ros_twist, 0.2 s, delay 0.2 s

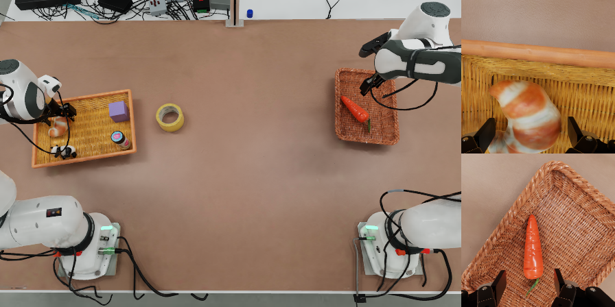R 494 -485 168, -1 0 -100, 52 -86 0, 62. L 436 721 31, -2 10 -99, 27 -96 -11, 87. Camera -71 22 1042, 34 1 -94, 0 -100 -1

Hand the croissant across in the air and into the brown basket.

right_twist: {linear: {x: 0.000, y: 0.000, z: 0.000}, angular: {x: 0.00, y: 0.00, z: 0.00}}
right_gripper: {position: 0.062}
left_twist: {linear: {x: 0.000, y: 0.000, z: 0.000}, angular: {x: 0.00, y: 0.00, z: 0.00}}
left_gripper: {position: 0.047}
